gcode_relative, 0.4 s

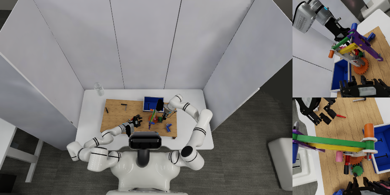R 385 -157 196, 4 16 -99, 97 -25 0, 21. L 353 30 217, 54 -69 -47, -69 -6 -72, 20. Camera -162 13 1510, 48 -2 -87, -1 -100 2

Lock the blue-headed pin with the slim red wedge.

T1 G91 G1 X0.3 Y0.0 Z-32.3 A0.4 B-0.1 C0.0 S20.7
T2 G91 G1 X6.2 Y14.3 Z-12.3 A4.0 B10.7 C11.8 S19.4
